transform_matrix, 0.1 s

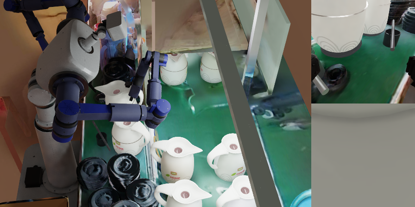R 267 40 206, -29 7 -95, 26 97 -1, 45. L 29 146 126, 64 -70 -31, -74 -67 0, 81. Camera 271 -1568 1774, 5 70 -71, 100 -7 0
right matrix: -0.922 0.258 -0.290 0.267 0.249 0.966 0.068 0.040 0.298 -0.009 -0.955 0.206; gripper: 0.045
left matrix: 0.204 -0.740 0.642 0.029 -0.231 -0.673 -0.703 0.146 0.951 -0.005 -0.308 0.126; gripper: 0.081

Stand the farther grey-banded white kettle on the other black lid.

right matrix: -0.912 0.267 -0.310 0.273 0.257 0.964 0.073 0.037 0.319 -0.013 -0.948 0.202; gripper: 0.000
left matrix: 0.204 -0.740 0.641 0.029 -0.231 -0.673 -0.702 0.146 0.951 -0.005 -0.308 0.126; gripper: 0.082
